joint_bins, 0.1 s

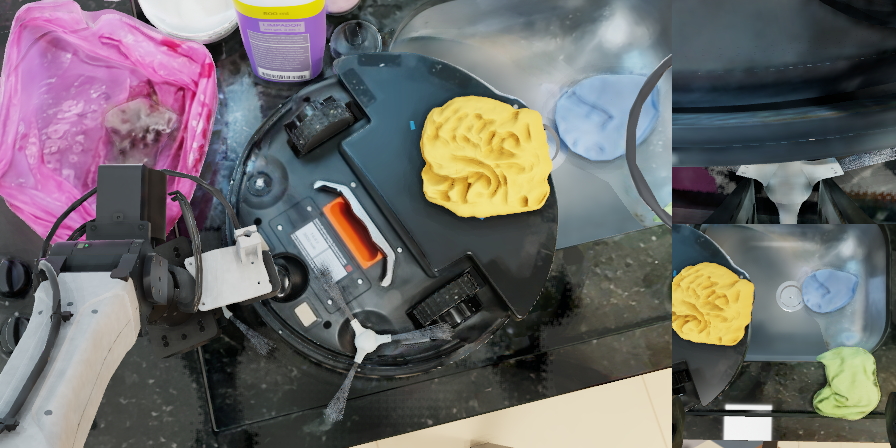R joints -12 78 97 -83 -7 -12, 279 -288 303, 45 3 -89, 3 -100 -1, 98. L joints -12 106 59 -40 12 70, 301 148 0, 1 -22 -98, -99 -13 2, 33. Camera 163 40 790, 23 -6 -97, -23 -97 0

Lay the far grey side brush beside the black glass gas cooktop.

128 128 128 128 128 128 255 128 128 128 128 128 128 67
